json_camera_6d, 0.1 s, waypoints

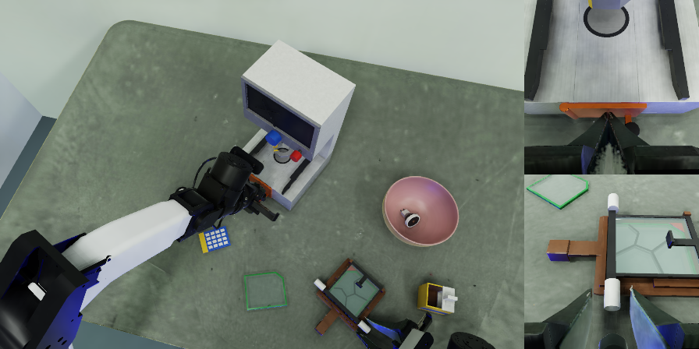R 197 292 707, -61 -24 75, 69 -63 36, 28. L -12 29 802, 39 -12 91, 79 56 -27, 0. Camera 787, -1 -42 -91
{"right": {"position": [0.197, 0.292, 0.707], "rotation": [-0.386, -0.740, -0.551, 0.691, -0.627, 0.360], "gripper": 0.028}, "left": {"position": [-0.012, 0.029, 0.802], "rotation": [0.480, -0.821, -0.310, 0.785, 0.560, -0.265], "gripper": 0.000}}

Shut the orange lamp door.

{"right": {"position": [0.196, 0.291, 0.707], "rotation": [-0.385, -0.738, -0.554, 0.687, -0.630, 0.362], "gripper": 0.026}, "left": {"position": [-0.010, 0.027, 0.801], "rotation": [0.476, -0.820, -0.318, 0.788, 0.558, -0.261], "gripper": 0.000}}
